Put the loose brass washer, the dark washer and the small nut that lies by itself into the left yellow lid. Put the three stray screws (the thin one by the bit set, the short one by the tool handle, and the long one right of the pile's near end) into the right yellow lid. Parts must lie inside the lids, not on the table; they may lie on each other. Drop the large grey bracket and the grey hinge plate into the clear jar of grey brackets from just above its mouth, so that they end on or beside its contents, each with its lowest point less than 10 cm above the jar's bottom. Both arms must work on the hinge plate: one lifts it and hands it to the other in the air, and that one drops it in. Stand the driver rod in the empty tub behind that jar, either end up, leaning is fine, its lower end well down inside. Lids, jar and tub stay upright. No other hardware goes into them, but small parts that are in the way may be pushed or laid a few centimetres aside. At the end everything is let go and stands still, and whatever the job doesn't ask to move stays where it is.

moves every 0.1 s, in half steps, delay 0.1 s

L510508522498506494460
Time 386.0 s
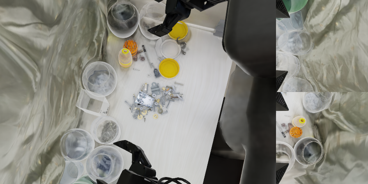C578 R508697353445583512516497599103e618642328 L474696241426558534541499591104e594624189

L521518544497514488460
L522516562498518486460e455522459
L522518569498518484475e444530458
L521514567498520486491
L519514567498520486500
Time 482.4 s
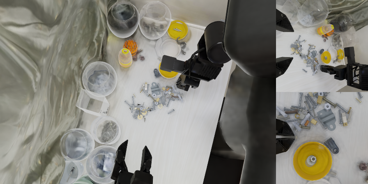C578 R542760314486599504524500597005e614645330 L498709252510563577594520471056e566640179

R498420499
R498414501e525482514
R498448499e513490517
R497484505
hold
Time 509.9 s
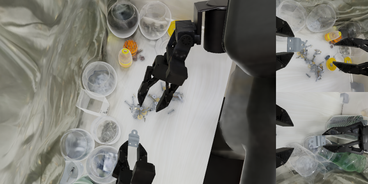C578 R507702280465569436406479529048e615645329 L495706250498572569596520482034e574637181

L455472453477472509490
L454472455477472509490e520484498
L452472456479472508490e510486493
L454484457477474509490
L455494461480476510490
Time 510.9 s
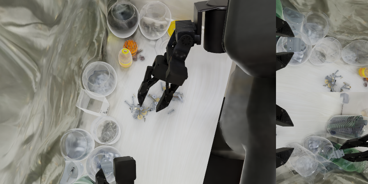C578 R508702280465569436406480529048e615645329 L477703231468588536595529513034e579635183

L483512492495494504490e487502491
L488510495497496503490e486500487
L491510496
L491512496
L491512496
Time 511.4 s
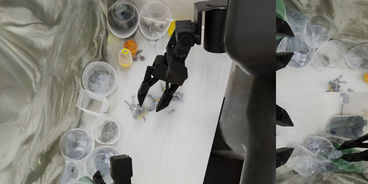C578 R508702280465569436406480529048e615645329 L475707230466588532594531515034e577636182

L491510498
L493504498500500500514
L494498500500500500514e493498490
L494496500499500502511
L494496500499500502505
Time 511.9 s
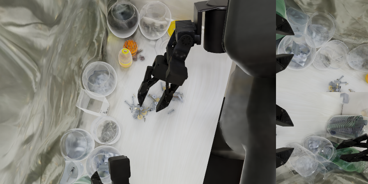C578 R508702280465569436406480529048e615645329 L474709230466588533594530515043e576636182

hold
hold
hold
hold
hold
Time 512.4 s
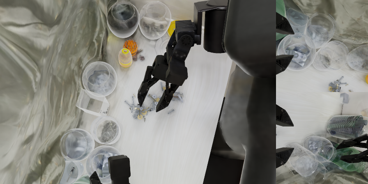C578 R508702280465569436406480529048e615645329 L474709230466588532594531516046e575636181

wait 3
L516480498504500507511
L530458497506502513511
L555440490508502514508
L565426488512500519500
L549460484505498509500
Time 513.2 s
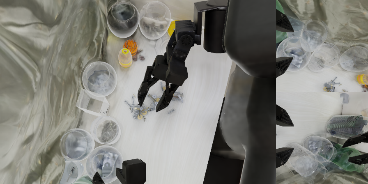C578 R508702280465569436406480529048e615645329 L478697231456581539590541516055e585627180

L529498485e517462487
L505502494e496488485
hold
hold
hold
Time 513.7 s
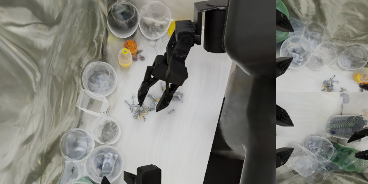C578 R508702280465569436406480529048e615645329 L483694228454580539589543517055e592618179

hold
hold
hold
hold
hold
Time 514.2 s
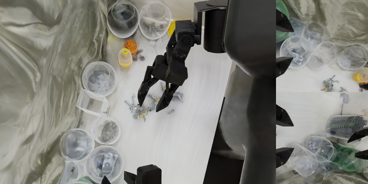C578 R508702280465569436406480529048e615645329 L483694229454580539589542517055e592618179

hold
hold
hold
hold
hold
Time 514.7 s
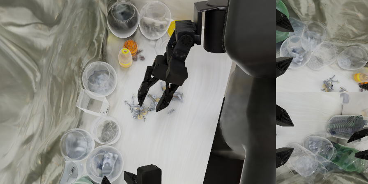C578 R508702280465569436406480529048e615645329 L483694229454580539589542517055e592618179

done
